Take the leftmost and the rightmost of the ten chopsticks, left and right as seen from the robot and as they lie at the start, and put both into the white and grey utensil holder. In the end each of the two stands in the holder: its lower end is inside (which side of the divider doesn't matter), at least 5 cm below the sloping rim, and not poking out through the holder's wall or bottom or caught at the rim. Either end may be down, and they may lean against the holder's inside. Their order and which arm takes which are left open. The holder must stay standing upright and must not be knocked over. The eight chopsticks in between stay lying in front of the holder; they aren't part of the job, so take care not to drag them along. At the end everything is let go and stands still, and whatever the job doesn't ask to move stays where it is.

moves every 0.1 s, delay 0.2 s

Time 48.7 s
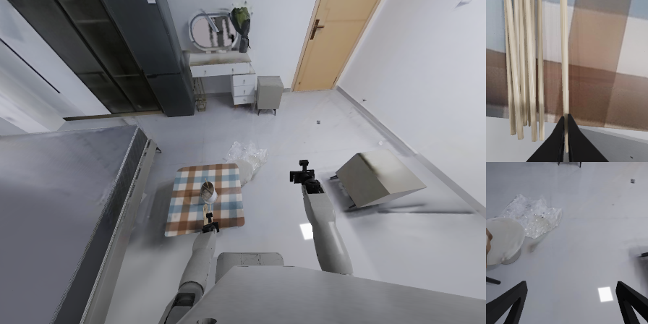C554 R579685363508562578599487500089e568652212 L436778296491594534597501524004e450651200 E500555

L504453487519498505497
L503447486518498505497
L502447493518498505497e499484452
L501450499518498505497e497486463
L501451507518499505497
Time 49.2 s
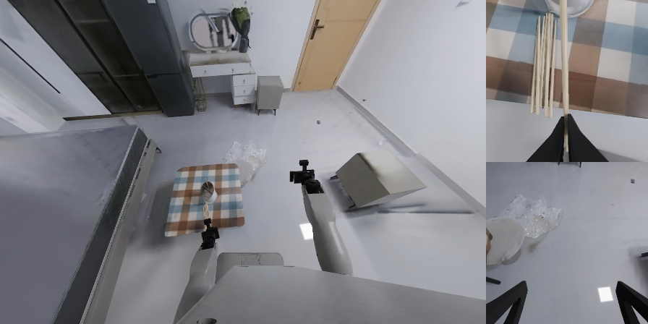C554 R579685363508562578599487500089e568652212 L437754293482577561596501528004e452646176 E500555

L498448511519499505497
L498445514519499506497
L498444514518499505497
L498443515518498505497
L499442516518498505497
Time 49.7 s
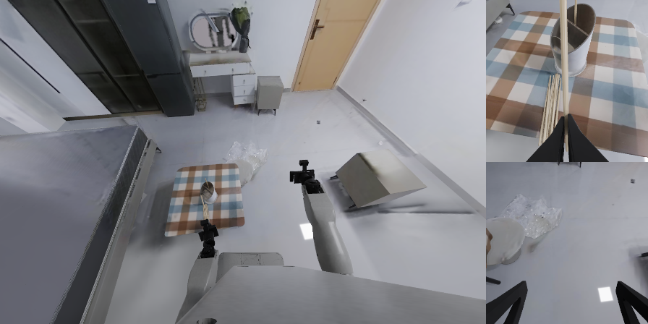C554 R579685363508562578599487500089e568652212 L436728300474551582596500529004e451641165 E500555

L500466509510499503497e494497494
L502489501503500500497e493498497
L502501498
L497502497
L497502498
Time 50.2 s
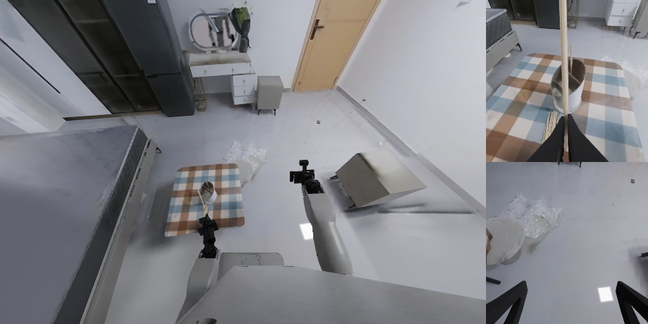C554 R579685363508562578599487500089e568652212 L438713305472535589595499530004e451639162 E500555

L499502498
L499501498
hold
hold
hold
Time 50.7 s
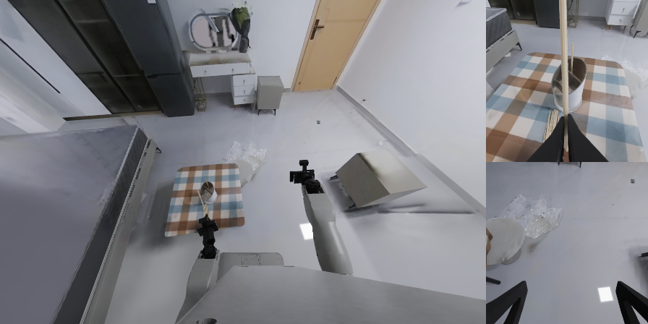C554 R579685363508562578599487500089e568652212 L437713304472536589595499530004e450639162 E500555

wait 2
L500500501493509521497
L500500501487517541497
L499498502491514532497
L495498503491513532497
L498499503486517543497
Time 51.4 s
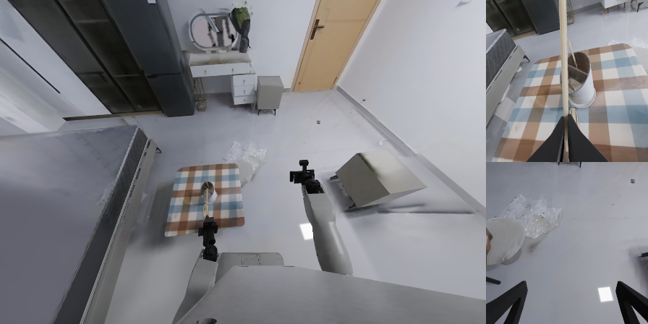C554 R579685363508562578599487500089e568652212 L437714303472536589592537513004e441639162 E500555

L504498504483523551497
L495497505484522551497
L492495506485522552497
L493495507485522554497
L496495506484524557497e434490541
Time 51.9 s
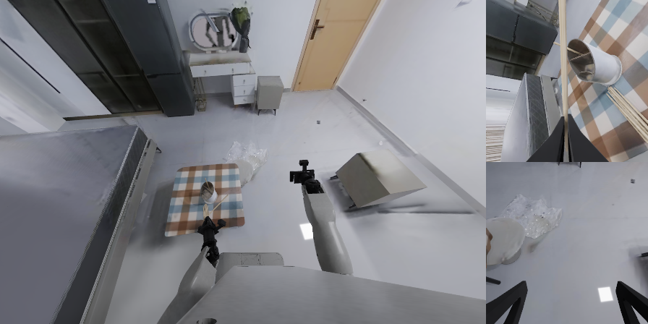C554 R579685363508562578599487500089e568652212 L437715302471538588535590473004e421637168 E500555

L495494507483525561497e429486553
L489477519487520551497e434484554
L484460533492516541497e441483552
L483446543495513533498e450483546
L486438549497511529497e460485540
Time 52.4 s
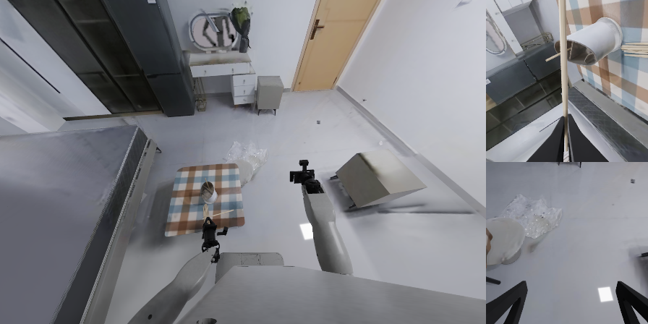C554 R579685363508562578599487500089e568652212 L438715303473541587463579451004e399633182 E500555

L490440549496510526497e471488533
L494444547496510523497e479491528
L495458545496509519497
L495474542497507515498
L495486533498505511497
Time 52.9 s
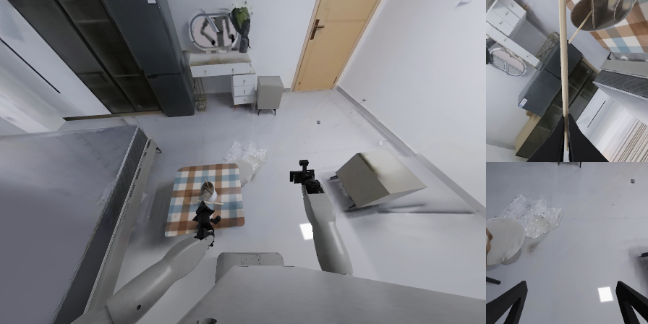C554 R579685363508562578599487500089e568652212 L433691323472537589428553455004e387628197 E500555

L496493532498505510498e503505520
L495498534497505511498e506506522
L494501537497504512498
L496495542498504511498
L497493543498504511498
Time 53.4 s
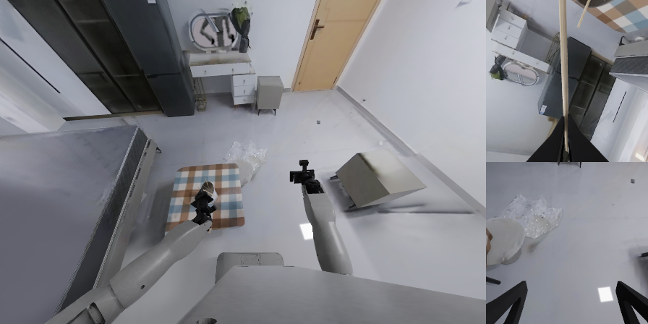C554 R579685363508562578599487500089e568652212 L429689338472537589415534459004e386629208 E500555

L496496542497505511498
L498497527499503507498
L498496528499503508498
L498499531497504511498e500497531
L498499535497505511498e500495536
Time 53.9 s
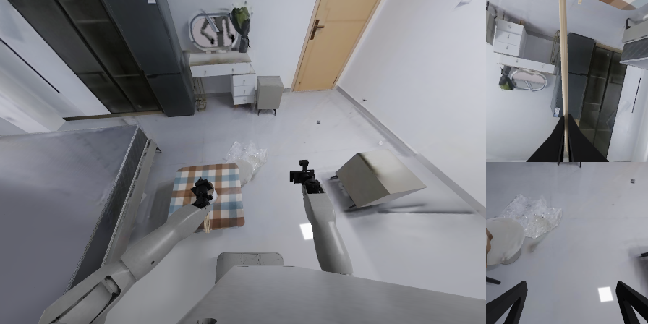C554 R579685363508562578599487500089e568652212 L427688354471536589408517464004e388630221 E500555

L495495539499504510498
L493499537499504510498
L496515524499502506498
L503528512e512504519
L508538501e513506514
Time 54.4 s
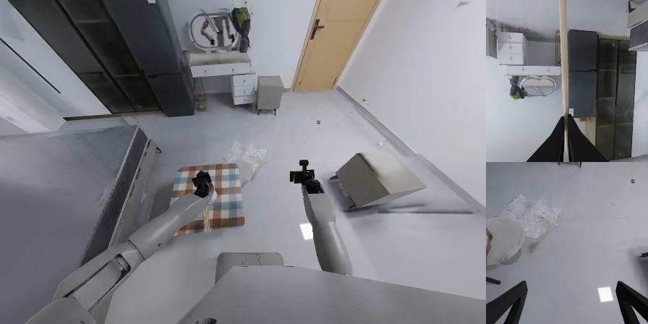C554 R579685363508562578599487500089e568652212 L423690369471535589405500469004e390630233 E500555

L506538498
L502533500
L504533501
L505531500e515506512
L508534498e516505514
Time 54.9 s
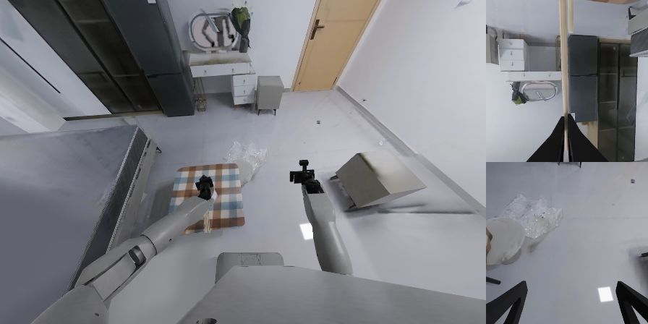C554 R579685363508562578599487500089e568652212 L424709368471536589405500469004e397633237 E500555

L505533500
L502529503
L505520502
L506517501
L505516500e512503510
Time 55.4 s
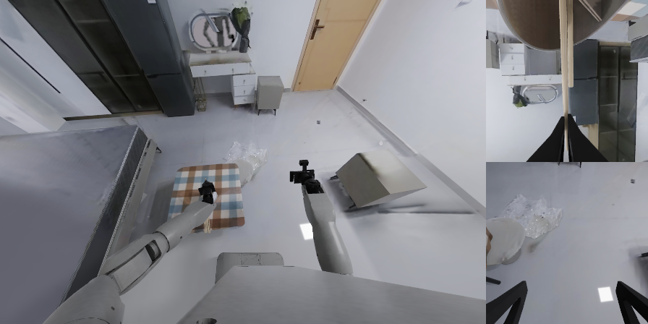C554 R579685363508562578599487500089e568652212 L424725366471536589405499469004e405637241 E500555

L504517500e512502511
L504513502
L503508504
L504505504
L504506502
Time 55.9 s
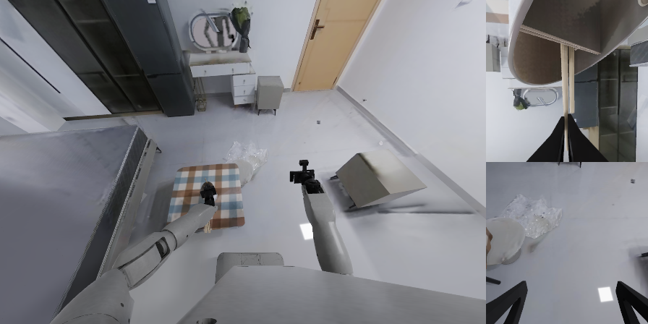C554 R579685363508562578599487500089e568652212 L425733365472536589405499470004e410639243 E500555

L504507501
L504507502
L505506502
L505502503
L504499503
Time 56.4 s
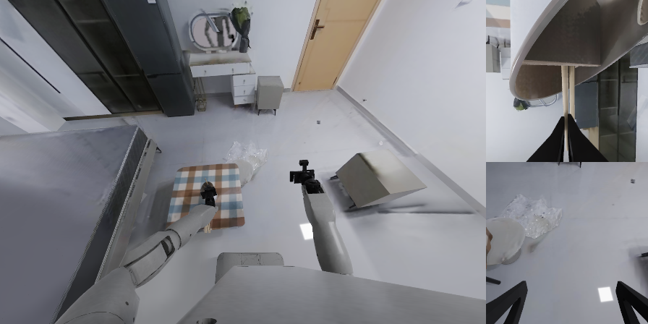C554 R579685363508562578599487500089e568652212 L426737364471536589405499470004e413640244 E500555

L503498503
L502498503
L502498503
L501499502
hold
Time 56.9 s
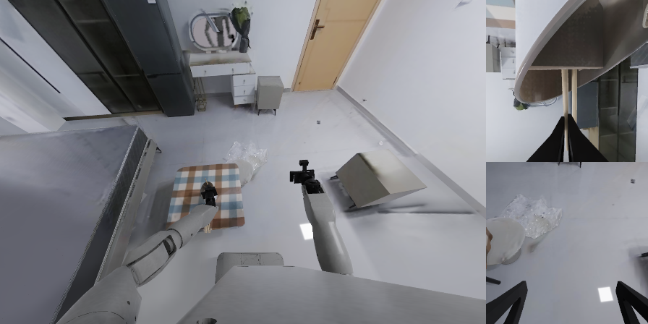C554 R579685363508562578599487500089e568652212 L426736365472536589405500470004e415640245 E500555

hold
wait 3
L500500499500500500522
L500500500500500500522
L500500500500500500517
hold
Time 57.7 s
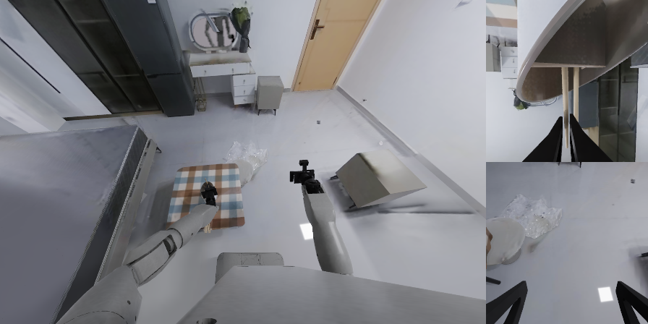C554 R579685363508562578599487500089e568652212 L426736365472536589405500470022e415640245 E500555

hold
hold
hold
L504495486
L509489473
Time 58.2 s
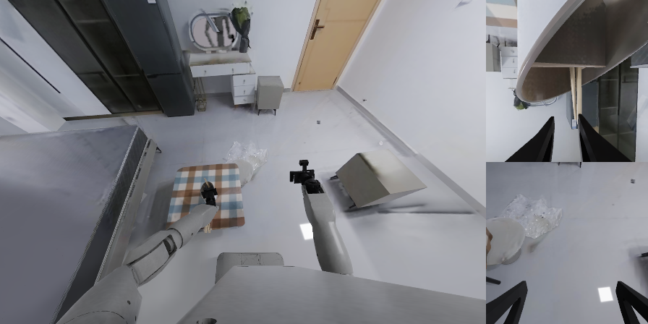C554 R579685363508562578599487500089e568652212 L426736365472536589405500470024e414640244 E500555

L509493476
L502496472499501501540
L502491469499499501540
L505489476500501500540e476491490
L507491473499501500533e477490492
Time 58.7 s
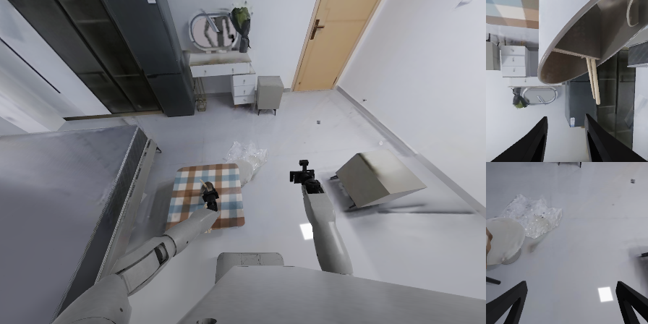C554 R579685363508562578599487500089e568652212 L431731355471535589405501468057e407639238 E500555

L504488474499500501522
L505482479501500500509
L501491487
L501496486
L502496485e489493500
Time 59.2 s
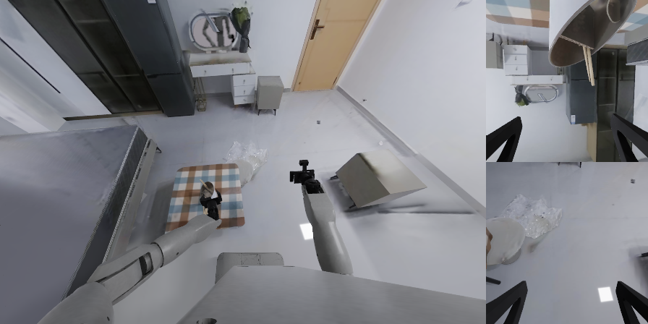C554 R579685363508562578599487500089e568652212 L435725344472535589405501469089e398635233 E500555

L504494485e487492501
L501494490
L497491497
L498494496
L501496494
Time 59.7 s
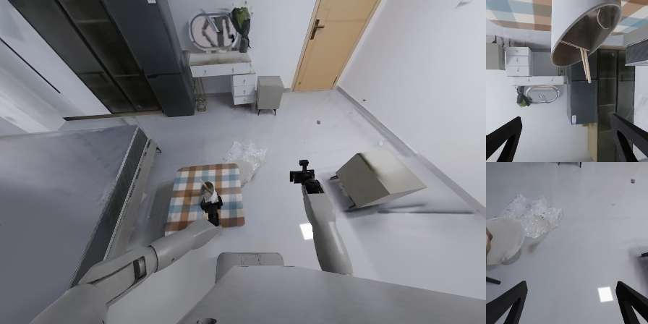C554 R579685363508562578599487500089e568652212 L436724338472536589405500469089e394633232 E500555

L501497493e493495503
L501497491e493494504
L499497496
L497496502
L498496504
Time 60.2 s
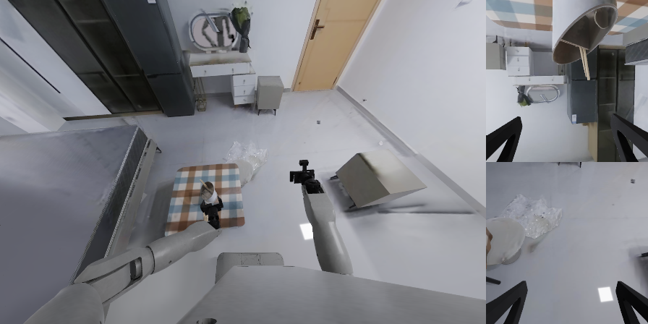C554 R579685363508562578599487500089e568652212 L438723334472536589405500470089e392632233 E500555

L498497503
L498499501
hold
hold
hold
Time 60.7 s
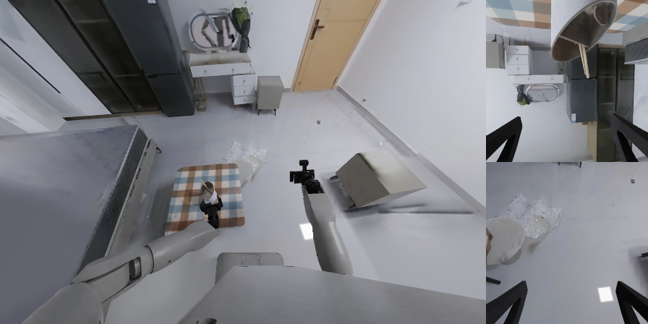C554 R579685363508562578599487500089e568652212 L437723335472536589405500470089e391631233 E500555

hold
hold
hold
hold
hold
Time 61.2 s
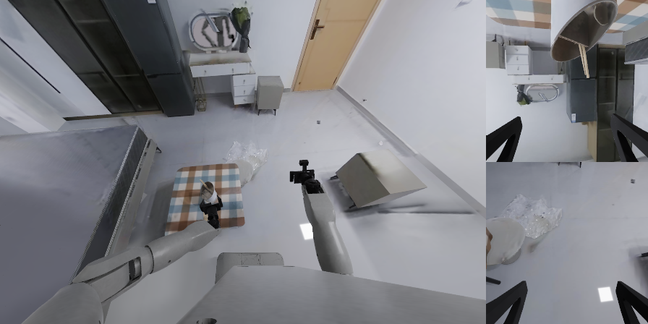C554 R579685363508562578599487500089e568652212 L437723335472536589405500470089e391631233 E500555

hold
hold
hold
hold
hold
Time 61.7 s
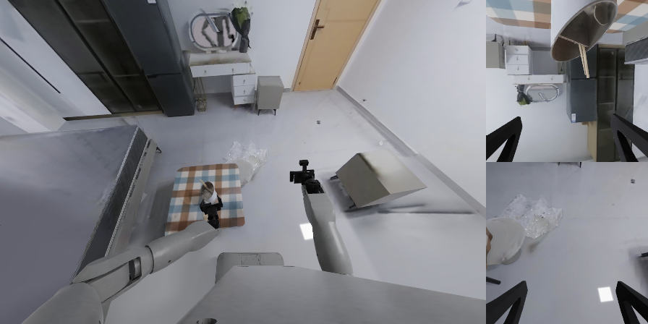C554 R579685363508562578599487500089e568652212 L437723335472536589405500470089e391631233 E500555

done
